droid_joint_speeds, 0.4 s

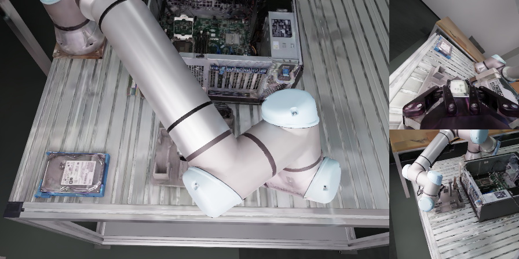R joints 37 -39 56 -51 -111 -64, 420 359 95, -39 -77 -51, -75 -6 66, 44. Camera 682 388 700, -46 -1 -89, -3 100 0

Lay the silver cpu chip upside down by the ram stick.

[-0.23, -0.34, 0.61, -0.27, 0.08, -0.66, 0.95]
